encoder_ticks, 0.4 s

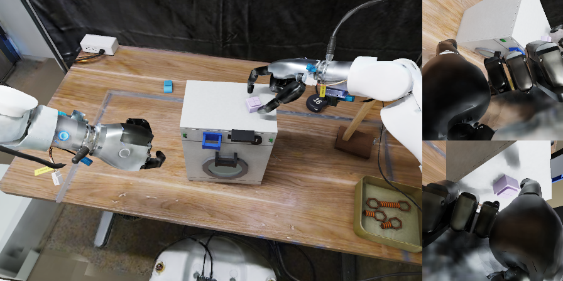R joints -18 -54 -26 -111 3 1 48, 526 -59 331, -26 61 -75, -92 -39 0, 53, tips -1 -126 246, 0 -190 247, 13 -140 144, 30 -147 140, 45 -146 123. L joints 71 75 -36 -137 71 -69 11, 370 192 300, 65 -1 -76, 1 -100 2, 56, tips -47 126 241, -46 192 241, -17 145 148, 0 152 138, 18 158 127. Camera 38 -11 887, 54 7 -84, 14 -99 0
1839,1436,1750,784,2082,2060,2591,53,-1,-126,246,0,-190,247,13,-140,144,30,-147,140,45,-146,123,2855,2907,1640,490,2856,1265,2168,56,-47,126,241,-46,192,241,-17,145,148,0,152,138,18,158,127

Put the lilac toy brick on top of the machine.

1743,1315,1898,696,2188,2048,2576,56,-1,-126,246,0,-190,247,13,-140,144,30,-147,140,45,-146,123,2855,2907,1640,490,2856,1265,2168,59,-47,126,241,-46,192,241,-17,145,148,0,152,138,18,158,127
